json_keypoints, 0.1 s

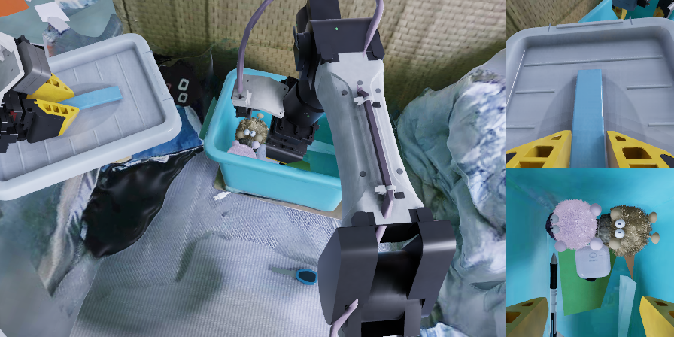R 468 14 140, 7 33 -94, 100 1 8, 62. L 379 292 262, 54 -64 -54, -80 -58 -12, 22. Camera 110 -15 704, 45 9 -89, 20 -98 0
{"right": {"points": [459.5, -26.0, 252.8, 427.6, 13.5, 136.6, 509.2, 14.3, 143.3]}, "left": {"points": [313.4, 368.2, 327.3, 361.7, 279.3, 259.4, 395.5, 303.8, 264.4]}}

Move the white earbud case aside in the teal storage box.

{"right": {"points": [469.1, -25.9, 230.8, 434.6, 15.9, 116.1, 516.6, 18.0, 121.6]}, "left": {"points": [313.4, 368.2, 327.3, 366.0, 282.4, 260.1, 391.2, 300.6, 263.9]}}
